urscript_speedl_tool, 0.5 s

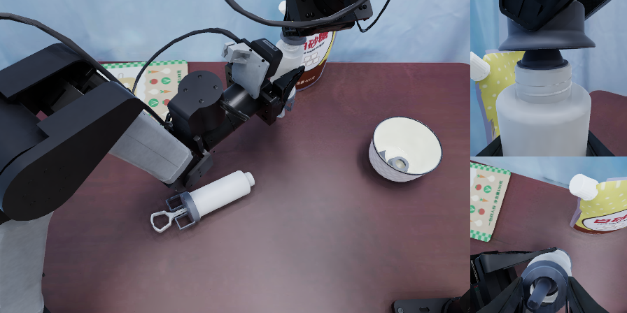R 99 344 409, -28 87 42, 92 12 37, 31. L 97 424 412, 73 -10 67, 68 0 -73, 43. Camera 584, 3 87 49, 100 -3 0

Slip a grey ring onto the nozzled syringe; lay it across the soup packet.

speedl(in_tool([-0.005, 0.002, 0.005, -0.01, 0.00, 0.00]), a=5) # right
rq_move(206) # right
speedl(in_tool([-0.001, 0.000, 0.000, 0.00, 0.00, 0.00]), a=5) # left
rq_move(174) # left
